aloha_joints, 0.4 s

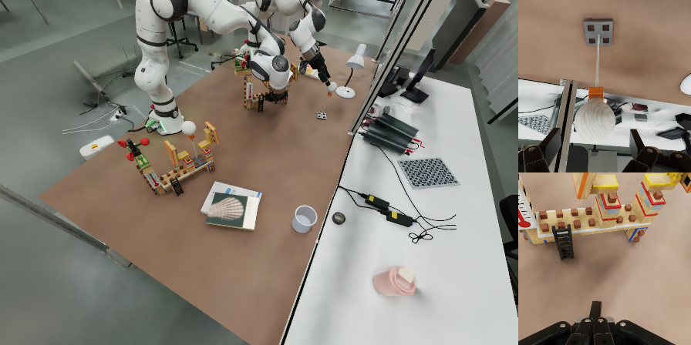R joints 29 18 -8 -114 43 124 -134, 517 -204 171, -17 51 -84, 80 58 19, 0. L joints -42 53 -3 -57 52 124 98, 735 37 246, 68 21 -71, -28 96 1, 78. Camera 865 -1173 860, -23 55 -80, 89 46 6
[-0.729, 0.919, -0.058, -0.987, 0.911, 2.163, 1.713, 0.87, 0.500, 0.307, -0.140, -1.995, 0.753, 2.167, -2.342, 0.00]

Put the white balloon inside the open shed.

[-0.708, 1.043, -0.051, -0.843, 0.894, 2.175, 1.750, 0.87, 0.500, 0.307, -0.140, -1.995, 0.753, 2.167, -2.342, 0.00]
